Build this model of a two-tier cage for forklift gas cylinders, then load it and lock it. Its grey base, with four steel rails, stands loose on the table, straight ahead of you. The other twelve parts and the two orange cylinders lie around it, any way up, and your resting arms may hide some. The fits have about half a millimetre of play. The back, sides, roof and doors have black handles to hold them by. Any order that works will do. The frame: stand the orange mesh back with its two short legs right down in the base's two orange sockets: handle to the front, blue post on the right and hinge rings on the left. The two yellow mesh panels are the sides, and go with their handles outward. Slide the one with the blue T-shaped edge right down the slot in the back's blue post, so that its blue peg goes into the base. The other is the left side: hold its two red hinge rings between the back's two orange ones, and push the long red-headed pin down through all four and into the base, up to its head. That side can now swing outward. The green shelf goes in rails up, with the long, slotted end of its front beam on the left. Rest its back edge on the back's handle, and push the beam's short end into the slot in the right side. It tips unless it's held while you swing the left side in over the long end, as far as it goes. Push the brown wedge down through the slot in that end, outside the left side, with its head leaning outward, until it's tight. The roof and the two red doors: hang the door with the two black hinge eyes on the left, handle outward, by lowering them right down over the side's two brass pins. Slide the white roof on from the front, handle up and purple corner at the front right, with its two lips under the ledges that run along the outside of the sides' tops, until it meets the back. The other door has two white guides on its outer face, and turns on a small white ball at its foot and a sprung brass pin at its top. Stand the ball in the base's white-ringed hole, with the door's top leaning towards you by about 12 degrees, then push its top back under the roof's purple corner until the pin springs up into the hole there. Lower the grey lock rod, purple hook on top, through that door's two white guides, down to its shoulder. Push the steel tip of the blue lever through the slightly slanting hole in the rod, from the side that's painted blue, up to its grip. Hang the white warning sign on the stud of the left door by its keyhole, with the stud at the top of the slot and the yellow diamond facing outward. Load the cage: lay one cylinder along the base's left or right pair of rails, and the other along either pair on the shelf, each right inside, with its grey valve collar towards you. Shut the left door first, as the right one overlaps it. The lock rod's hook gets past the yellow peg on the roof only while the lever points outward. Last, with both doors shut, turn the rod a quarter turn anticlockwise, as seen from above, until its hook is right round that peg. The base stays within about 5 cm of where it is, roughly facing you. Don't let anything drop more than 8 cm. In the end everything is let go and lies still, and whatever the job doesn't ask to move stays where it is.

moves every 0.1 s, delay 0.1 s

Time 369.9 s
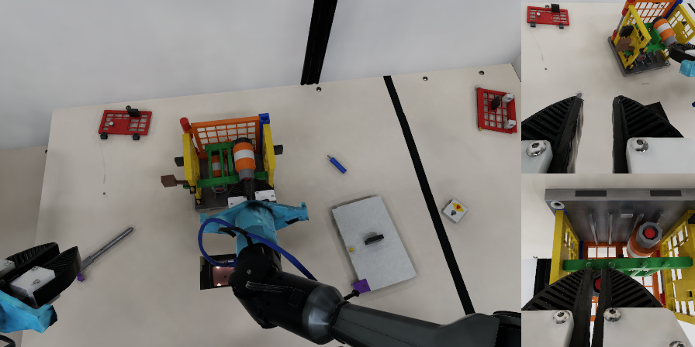C565 R492649315492561579401502488006 L430621279536563569593473476022

R497504505
R497504504
R497505503
R497505502
R497504502
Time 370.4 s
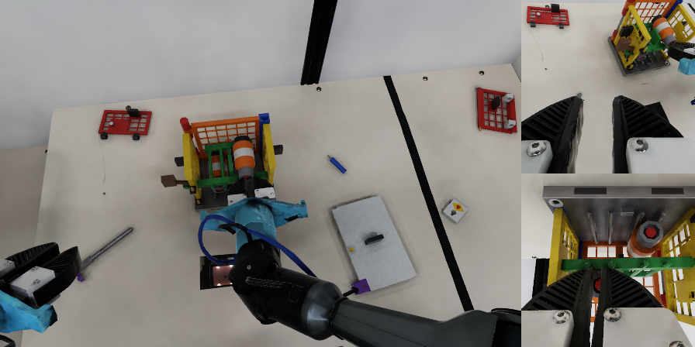C565 R492650316491561579401502488006 L430621279536563569593473476022

R498502501
hold
hold
hold
hold
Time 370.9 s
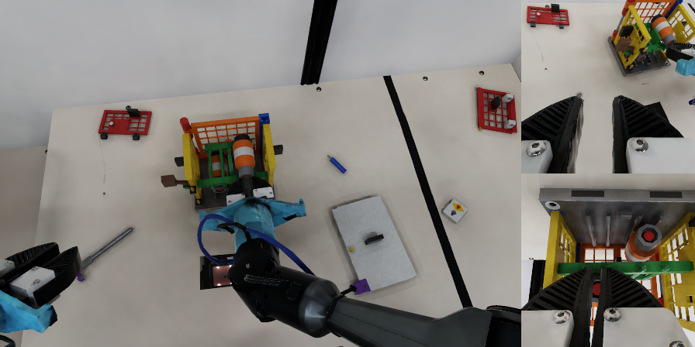C565 R491650316491561578401502487006 L430621279536563569593473476022

R500499494 L495502507498499501500
R501498488 L490504514495498502500
R504498482 L482507524492496503508
R509497477499503501500 L475510532490494504508
R512496477499504502500 L472511535490493505505
R518497484498508503500 L474513538491494506509
